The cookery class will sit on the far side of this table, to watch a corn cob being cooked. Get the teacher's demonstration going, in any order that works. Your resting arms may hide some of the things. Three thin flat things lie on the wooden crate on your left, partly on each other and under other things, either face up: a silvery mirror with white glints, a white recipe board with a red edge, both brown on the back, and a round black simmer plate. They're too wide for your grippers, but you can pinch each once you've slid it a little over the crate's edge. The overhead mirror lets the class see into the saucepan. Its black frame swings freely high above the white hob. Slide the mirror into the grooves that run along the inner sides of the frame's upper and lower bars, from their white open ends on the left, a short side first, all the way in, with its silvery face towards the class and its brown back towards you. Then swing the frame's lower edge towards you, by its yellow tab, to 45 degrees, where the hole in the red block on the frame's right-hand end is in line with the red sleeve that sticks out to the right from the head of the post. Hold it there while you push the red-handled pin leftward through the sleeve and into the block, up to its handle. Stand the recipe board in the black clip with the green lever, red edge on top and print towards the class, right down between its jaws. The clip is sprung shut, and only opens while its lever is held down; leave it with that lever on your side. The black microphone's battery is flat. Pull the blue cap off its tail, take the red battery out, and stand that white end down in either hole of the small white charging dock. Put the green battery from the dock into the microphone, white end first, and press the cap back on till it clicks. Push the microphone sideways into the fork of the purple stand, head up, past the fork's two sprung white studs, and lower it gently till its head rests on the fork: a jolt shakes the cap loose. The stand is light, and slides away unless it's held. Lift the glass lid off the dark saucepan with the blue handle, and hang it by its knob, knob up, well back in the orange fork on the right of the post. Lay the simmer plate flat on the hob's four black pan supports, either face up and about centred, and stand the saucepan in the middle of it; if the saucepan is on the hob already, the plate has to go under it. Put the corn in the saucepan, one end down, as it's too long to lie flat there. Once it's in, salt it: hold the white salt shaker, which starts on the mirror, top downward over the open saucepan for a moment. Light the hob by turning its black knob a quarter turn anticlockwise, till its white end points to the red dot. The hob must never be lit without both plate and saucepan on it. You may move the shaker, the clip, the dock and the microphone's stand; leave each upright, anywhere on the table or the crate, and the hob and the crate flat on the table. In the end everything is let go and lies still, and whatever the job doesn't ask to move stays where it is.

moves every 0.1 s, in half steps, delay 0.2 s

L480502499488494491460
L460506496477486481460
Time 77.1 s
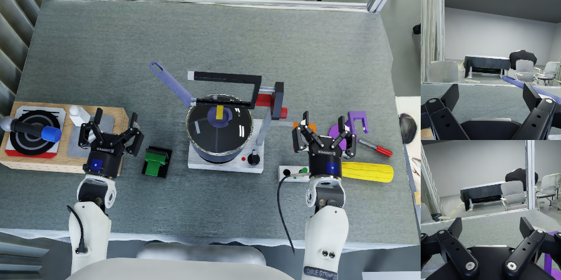C570 R569700344508498600599515492089e551695224 L443698345518491598402509519089e436696225

L450504492475482479463
L452508492473482479483e474500491
L452506494473484479493e460500498
L454506492473486483500
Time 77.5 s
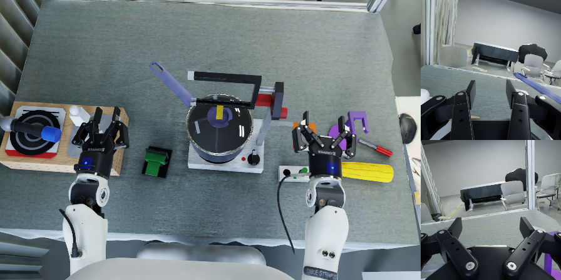C570 R569700344508498600599515492089e551695224 L435699344508506600403524506044e437696224

L452504494473484479500
L452500496475484477500e475498517
L452498496475484479500e463496520
L452500496473484483500
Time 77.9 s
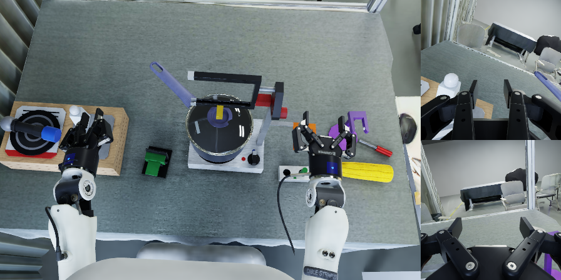C570 R569700344508498600599515492089e551695224 L425701342499526596408538489040e433696225

L452500498475484481500
L452498498475484479500
L450498496475482479500e462488538
L450496498475482479500e456486540
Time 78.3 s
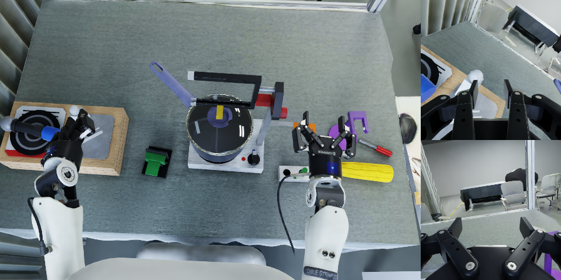C570 R569700344508498600599515492089e551695224 L416703341493546588417547469040e427695231

L450500498475486481500
L450500498475484481500
L450500496473482481500
L450498498475484481500
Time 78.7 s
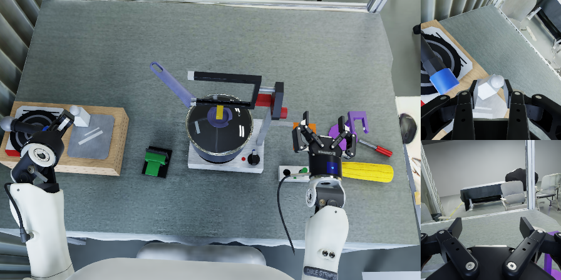C570 R569700344508498600599515492089e551695224 L406704339492564576430551450040e420692239

L450498498475484479500e478474551
L448500498473482479500e480470553
L452498500475482479500
L448498498475482481500
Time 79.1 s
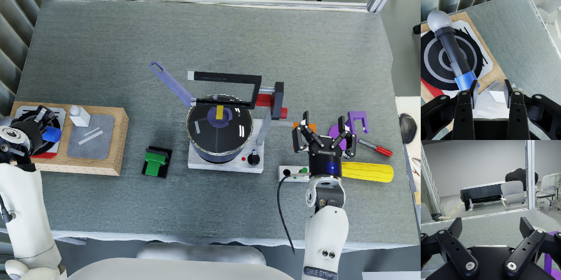C570 R569700344508498600599515492089e551695224 L396705338495579560444548432040e414687248

L450500496473482479500
L450500496473484479500
L450498498475484481500e433440529
L448502498477486483500
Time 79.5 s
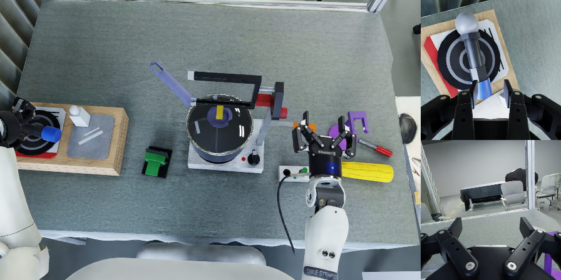C570 R569700344508498600599515492089e551695224 L387706337502590543461540417040e406679257

L468500499488494491500
L490496502
L502498502
hold
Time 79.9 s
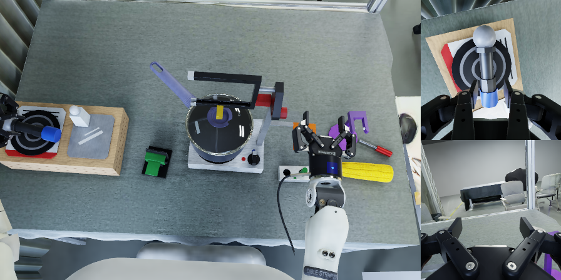C570 R569700344508498600599515492089e551695224 L379706336508594532471533410040e397670262

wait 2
L496526504494496496500
L492548508490494494500
L497550512490494494500
L500524510496496496500
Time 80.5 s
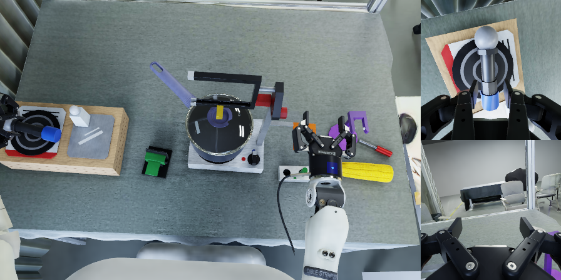C570 R569700344508498600599515492089e551695224 L378710337509595530473531409040e397669263

L502518508
L500524508498500498500
L504526506
L504512506
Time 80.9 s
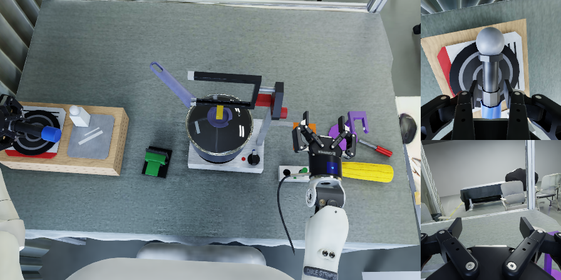C570 R569700344508498600599515492089e551695224 L378716338510596526475528407040e400667267

L504510504
L502514506
L504516506e519502511
L504514506e519502511
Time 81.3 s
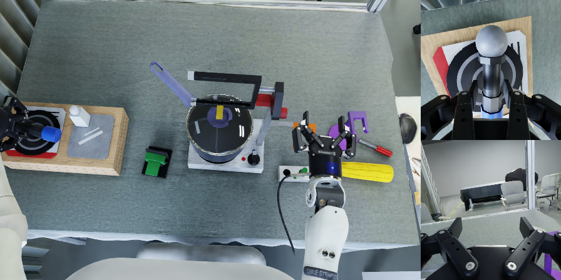C570 R569700344508498600599515492089e551695224 L378719339511596525476527407040e401666269

L510514508
L504510504
L504506502500500500460
L502502502500500500460
